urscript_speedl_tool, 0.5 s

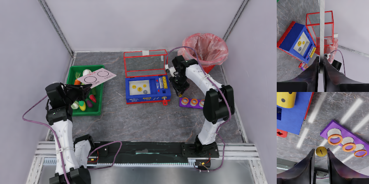R 221 844 467, -5 100 7, 88 1 47, 21. L -267 680 425, 23 42 88, 12 -91 40, 6. Camera 949, -2 87 49, 100 3 0

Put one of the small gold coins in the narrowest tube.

speedl(in_tool([-0.075, 0.084, 0.026, 0.02, -0.11, -0.04]), a=5) # right
rq_move(211) # right
speedl(in_tool([0.000, 0.000, 0.000, 0.00, 0.00, 0.00]), a=5) # left
rq_move(255) # left
